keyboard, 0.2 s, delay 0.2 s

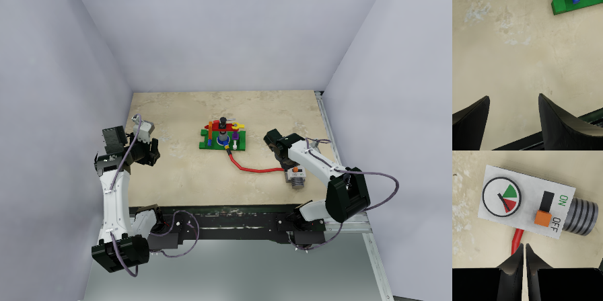R 275 859 400, 54 80 24, 27 10 -96, 0. L -301 747 398, 25 70 67, 94 -1 -34, 56. Camera 966, -1 88 48, 100 1 0

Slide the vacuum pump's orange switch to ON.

-
